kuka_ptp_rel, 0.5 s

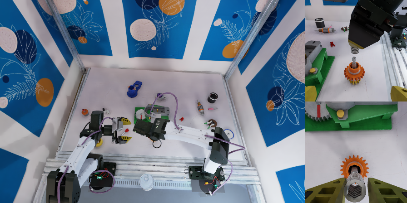R joints 71 99 85 -66 29 69, 188 -2 159, 49 -1 -87, 0 -100 1, 21. L joints -4 49 24 -20 72 45, 170 138 176, 13 -96 -23, -99 -14 -1, 77. Camera -165 18 991, 55 0 -84, 4 -100 3

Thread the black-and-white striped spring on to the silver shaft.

R: PTP_REL {A1 0.27, A2 0.33, A3 -2.60, A4 2.40, A5 0.46, A6 0.24}
R: GRIP(9.0)
L: GRIP(77.7)
